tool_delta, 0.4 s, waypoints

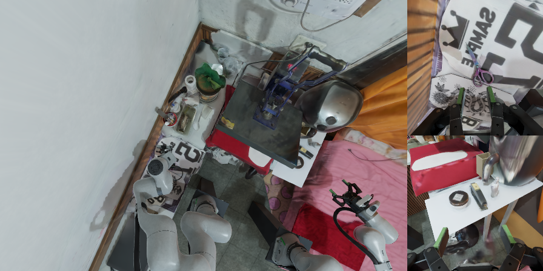R 786 1180 -247, -53 46 71, 80 1 60, 91. L -238 1215 -133, -8 99 -7, 100 7 -7, 43. Camera 1319, 0 100 4, 100 0 0

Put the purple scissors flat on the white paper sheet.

R500501500 L535495557491511458499
